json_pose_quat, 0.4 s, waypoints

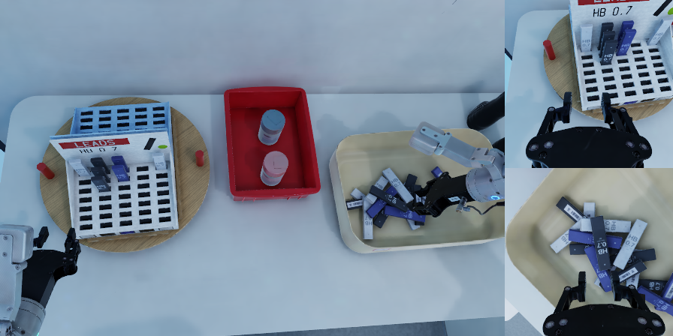R 523 -202 115, 11 27 -96, 79 -61 -8, 30. L 447 446 165, 83 -4 -55, -5 -100 -1, 35. Camera 300 203 868, 35 -10 -93, -3 -99 10
{"right": {"position": [0.523, -0.202, 0.115], "rotation": [0.097, -0.889, -0.433, -0.111], "gripper": 0.030}, "left": {"position": [0.447, 0.446, 0.165], "rotation": [0.008, 0.881, -0.026, 0.472], "gripper": 0.035}}

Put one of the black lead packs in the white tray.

{"right": {"position": [0.549, -0.182, 0.103], "rotation": [0.093, -0.862, -0.497, -0.025]}, "left": {"position": [0.426, 0.355, 0.152], "rotation": [-0.024, 0.869, 0.042, 0.493], "gripper": 0.036}}
